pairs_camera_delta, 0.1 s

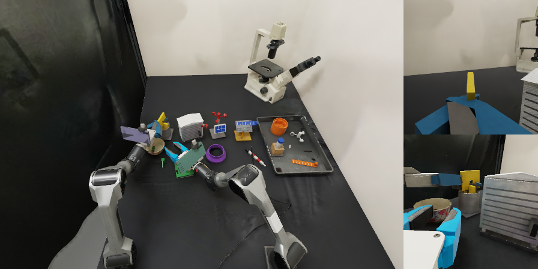R -165 65 1001, -72 -47 52, 69 -54 48, 40. L -230 -78 1018, 35 -78 53, 94 26 -24, 9. Camera 858, -1 -66 -75

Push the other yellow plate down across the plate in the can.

R: position x=+0 y=+0 z=+0 rotation rx=-0.1 ry=+0.1 rz=+0.0 grip=-1 | L: position x=+0 y=+5 z=+4 rotation rx=-0.7 ry=+0.1 rz=-0.8 grip=-9
